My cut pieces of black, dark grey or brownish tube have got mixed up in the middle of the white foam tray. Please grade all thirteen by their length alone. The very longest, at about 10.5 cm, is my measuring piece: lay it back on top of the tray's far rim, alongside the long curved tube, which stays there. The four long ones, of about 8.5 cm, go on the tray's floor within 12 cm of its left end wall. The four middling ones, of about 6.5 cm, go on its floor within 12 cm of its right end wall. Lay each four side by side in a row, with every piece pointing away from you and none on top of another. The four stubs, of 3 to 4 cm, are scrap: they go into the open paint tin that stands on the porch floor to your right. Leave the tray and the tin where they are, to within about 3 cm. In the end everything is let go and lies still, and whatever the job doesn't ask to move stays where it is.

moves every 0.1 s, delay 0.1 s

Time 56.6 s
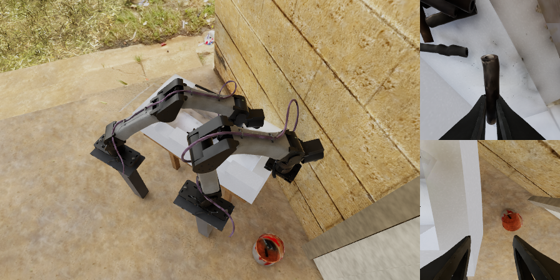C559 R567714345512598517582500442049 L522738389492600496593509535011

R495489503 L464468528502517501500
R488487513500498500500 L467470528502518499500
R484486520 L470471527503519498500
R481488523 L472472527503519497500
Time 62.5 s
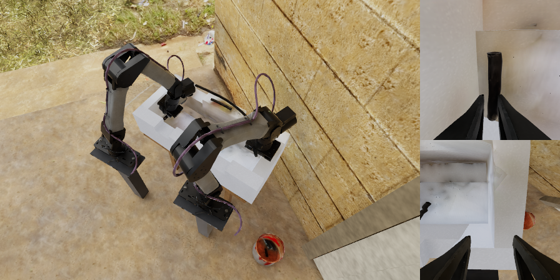C559 R550709363509598515583501444049 L450747436471594517578533447018

L497505498
L498502499
hold
hold
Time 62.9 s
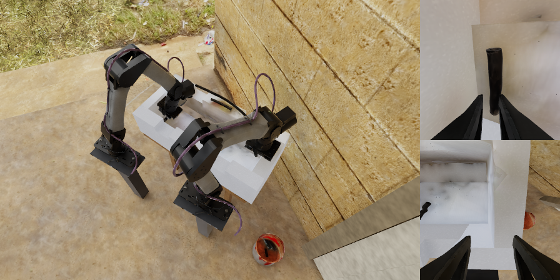C559 R550709363509598515583501444049 L449749435470594516577534446018

L502495498
L503489497
L505473495498501500500
L507457494497502500500
L518447489495507498513
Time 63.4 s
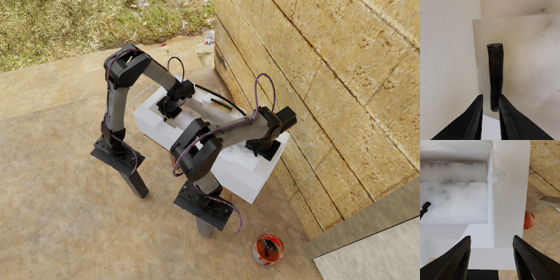C559 R550709363509598515583501444049 L448747435469594515577534446018

L527446482492511497513
L530460472488513498507
L529471465486513500500
L529481463485512500500
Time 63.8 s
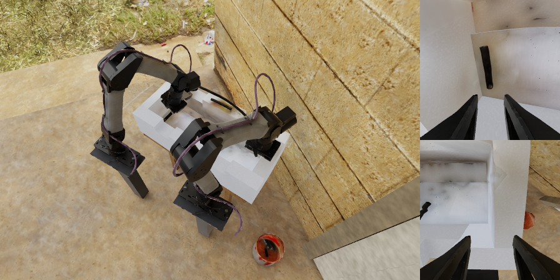C559 R550709363509598515583501444049 L457734432473595515571530437030

L530486462485512500500
L530493463485512500500
L530496463485512501500
L531496463485512500500
